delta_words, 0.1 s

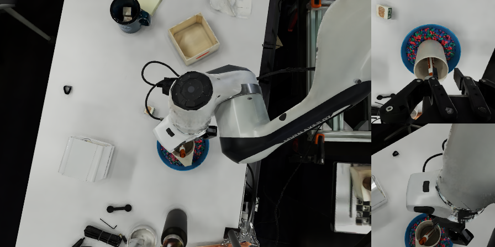R 12 786 20, 0 98 -20, 100 -2 -9, 34. Camera 981, 0 100 7, 100 0 0

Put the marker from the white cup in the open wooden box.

R left 18 down 4 near 8 tipnear 3 ccw 5 tipleft 1 close 4
